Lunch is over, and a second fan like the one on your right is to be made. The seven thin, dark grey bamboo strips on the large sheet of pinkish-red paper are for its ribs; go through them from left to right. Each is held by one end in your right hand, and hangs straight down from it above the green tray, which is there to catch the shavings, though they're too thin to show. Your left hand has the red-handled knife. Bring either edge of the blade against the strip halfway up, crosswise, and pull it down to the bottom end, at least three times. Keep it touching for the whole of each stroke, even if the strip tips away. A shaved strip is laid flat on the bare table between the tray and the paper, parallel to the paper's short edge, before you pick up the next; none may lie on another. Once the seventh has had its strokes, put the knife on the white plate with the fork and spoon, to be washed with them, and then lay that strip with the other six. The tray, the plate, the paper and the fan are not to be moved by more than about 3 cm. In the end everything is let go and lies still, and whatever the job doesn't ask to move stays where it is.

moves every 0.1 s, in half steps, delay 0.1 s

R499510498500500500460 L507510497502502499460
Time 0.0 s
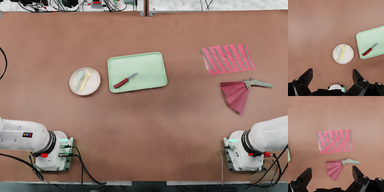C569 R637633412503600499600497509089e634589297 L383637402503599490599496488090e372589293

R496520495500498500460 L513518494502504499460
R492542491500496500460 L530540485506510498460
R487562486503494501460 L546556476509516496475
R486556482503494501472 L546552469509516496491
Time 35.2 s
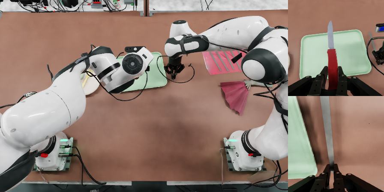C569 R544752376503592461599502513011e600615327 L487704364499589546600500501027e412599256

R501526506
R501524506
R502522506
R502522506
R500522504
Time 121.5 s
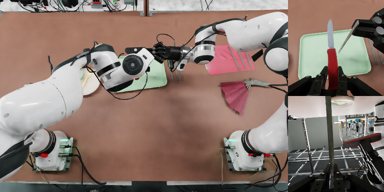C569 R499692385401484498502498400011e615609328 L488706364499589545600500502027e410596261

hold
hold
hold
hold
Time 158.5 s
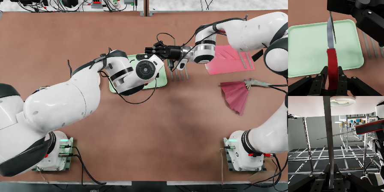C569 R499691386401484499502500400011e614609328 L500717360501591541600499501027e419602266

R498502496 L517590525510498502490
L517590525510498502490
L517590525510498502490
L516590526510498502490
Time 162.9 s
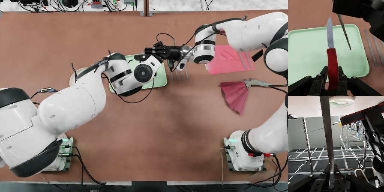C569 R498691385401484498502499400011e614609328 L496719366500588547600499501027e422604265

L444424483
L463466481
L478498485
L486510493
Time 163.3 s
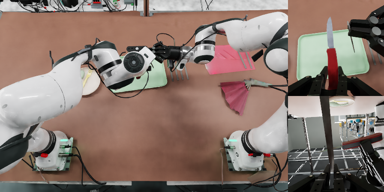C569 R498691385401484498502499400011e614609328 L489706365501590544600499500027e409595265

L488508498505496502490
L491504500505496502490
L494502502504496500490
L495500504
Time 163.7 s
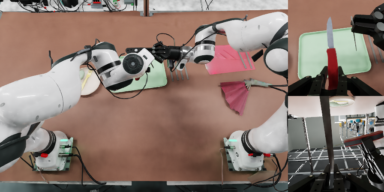C569 R498691385401484498502499400011e614609328 L488707363500590544600500501027e408595265

L497498508
L499498507
L501498506
L502500504
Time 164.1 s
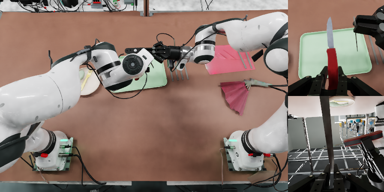C569 R498691385401484498502499400011e614609328 L487707364499590544600500502027e408595265

L503500503
hold
hold
hold
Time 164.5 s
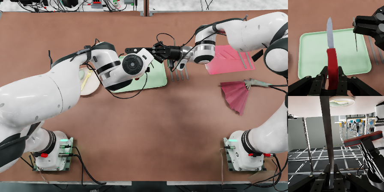C569 R498691385401484498502499400011e614609328 L487707364499590544600500502027e408595265

hold
R514502498505494496490
R530502498509488492490
R559504494519476483490
R580506493525468478490
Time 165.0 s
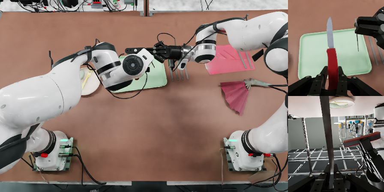C569 R500692385401486495505502400011e615609327 L487707364499589545600500502027e408595265

R595506493528464475490
R602508495528462475490
R603514492527462473490
R601520491527462473490
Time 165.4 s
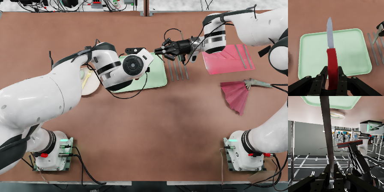C569 R514693384403500477523515404011e618607326 L487707364499589545600500502027e408595265

R596526491527460473490
R594528492527460473490
R594532492527460473490
R595536493529460472490
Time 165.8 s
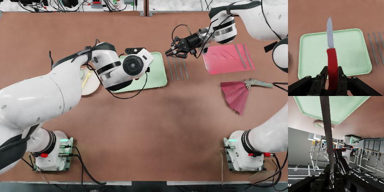C569 R528697383410518460544525414011e621605326 L487707364499589545600500502027e408595265

R595540493530460474490
R593542494531460476490
R593548494531458476490
R592552495532458477490
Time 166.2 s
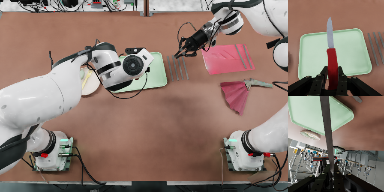C569 R542703383423538448563528428011e622605326 L487707364499589545600500502027e408595265

R589558494532456477490
R585564496532456477490
R581570495533456475490
R575578498533456475490
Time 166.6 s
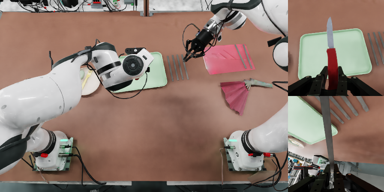C569 R556710381440555441579528446011e622605326 L487707364499589545600500502027e408595265

R570586500535456474490
R566590502535456474490
R562594501535456474490
R558600499533456475490
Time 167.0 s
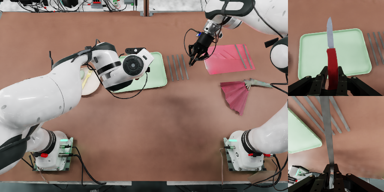C569 R566720381461571441592523467011e620605325 L488707364499589545600500502027e408595265

R555606496533456475490
R550610495531456476490
R544610496531456476490
R536602497527458477490
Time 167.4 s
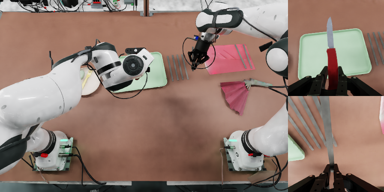C569 R572734382483584448598513489011e616606324 L488707364499589545600500502027e408595265

R530584498521464482490
R523572499514472487490
R520562502511478491490
R519558505508482494490
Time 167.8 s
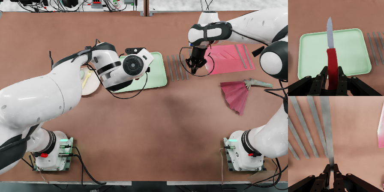C569 R575744381497590456600505504011e611607324 L488707364499589545600500502027e408595265

R519552503507486495490
R516546502505486496490
R516542502505486496490
R514540503506486498490
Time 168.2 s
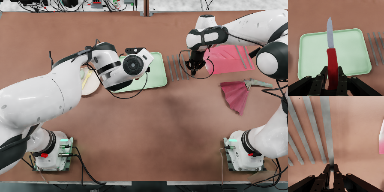C569 R576749381501591458600502507011e610609325 L488707364499589545600500502027e408595265

R513538501506488498490
R513538501505488496490
R513534499503488497490
R513528499503488497490
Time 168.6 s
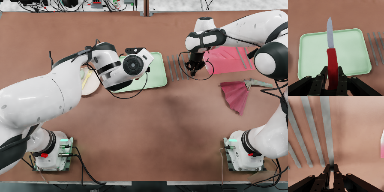C569 R576752381502592460600501509011e609609326 L488707364499589545600500502027e408595265

R511524500502490499490
R512520502502490499490
R512518502502492499490
R512518502502492499490
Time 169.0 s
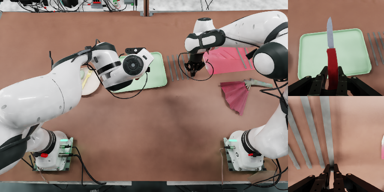C569 R576753381503592460600501510011e609610326 L488707364499589545600500502027e408595265

R511518500502492499490
R506514499
R504508498
hold
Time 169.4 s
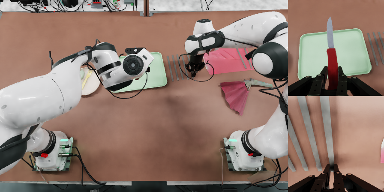C569 R578756381505592461599500513011e608611327 L488707364499589545600500502027e408595265

hold
R498496501
R498496501
R498496501
R498496501
R498496501
R498496501
R498496501
R498496501
R498496501
R498496501
R498496501
R500496500
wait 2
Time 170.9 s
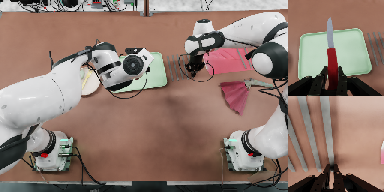C569 R578756382505592461599500514011e608611327 L487707364499589545600500502027e408595265

R501500497499502498514
R501500497499502498513
R501502497499502498513
R501502497499502498505
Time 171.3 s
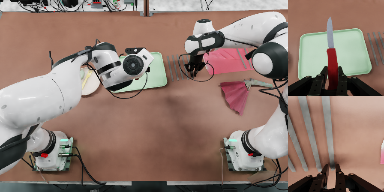C569 R578755382505592462599500514022e608611327 L487707364499589545600500502027e408595265

R501492497
R504482498
R522462501502500499500
R538444503504500500500
R566440506507500501500
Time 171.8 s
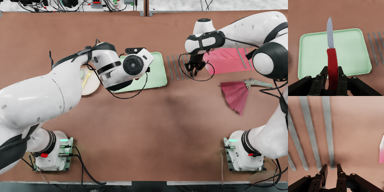C569 R578754382505592462599500514025e609610326 L487707364499589545600500502027e408595265

R589444503508500503500
R598452499508498503500
R604466498509496505500
R604476503511496506500
